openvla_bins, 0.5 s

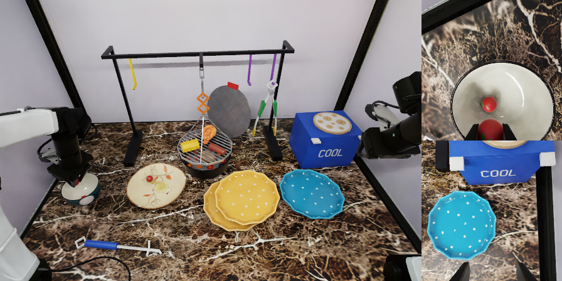R 411 30 616, 0 34 94, 100 -2 0, 45. L -418 126 734, -22 73 64, 37 -54 75, 22. Camera 659, -2 -76 -65

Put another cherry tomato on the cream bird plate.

128 128 128 128 128 128 127 149 118 129 132 164 158 54
